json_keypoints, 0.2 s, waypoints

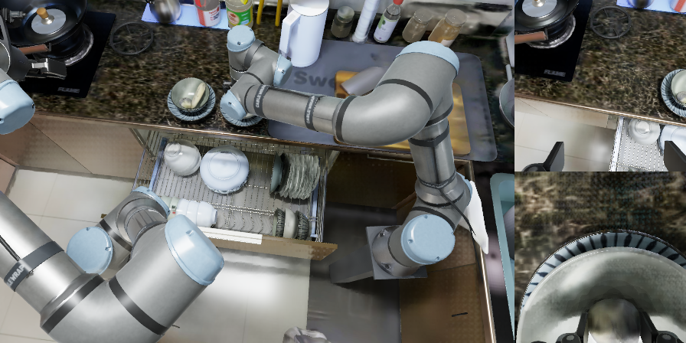R 529 35 44, 0 0 -100, -27 -96 0, 48. L 372 489 415, 47 2 -88, 2 -100 -1, 88. Camera -141 21 1050, 37 -2 -93, -4 -100 1
{"right": {"points": [529.3, 34.8, 164.4, 538.7, 67.5, 44.4, 520.1, 1.7, 44.4]}, "left": {"points": [315.0, 487.2, 520.4, 373.0, 435.7, 414.2, 370.6, 543.2, 415.2]}}

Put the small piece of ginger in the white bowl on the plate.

{"right": {"points": [529.5, 34.1, 158.9, 540.2, 72.0, 38.8, 518.6, -4.6, 39.1]}, "left": {"points": [315.0, 487.2, 520.4, 373.0, 435.7, 414.2, 370.6, 543.3, 415.2]}}
